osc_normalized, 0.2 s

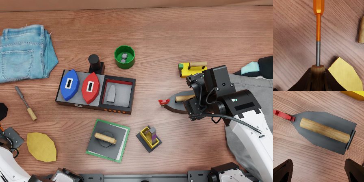R 247 -173 149, 30 14 -94, 43 -90 0, 67. L 148 462 90, 28 27 -92, 68 -74 -1, 16. Camera 25 31 893, 34 -1 -94, -3 -100 0

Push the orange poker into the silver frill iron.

[0.000, 0.000, 0.000, 0.000, 0.000, 0.000, -0.45, 0.022, 0.026, -0.016, 0.012, -0.005, 0.002, 0.76]
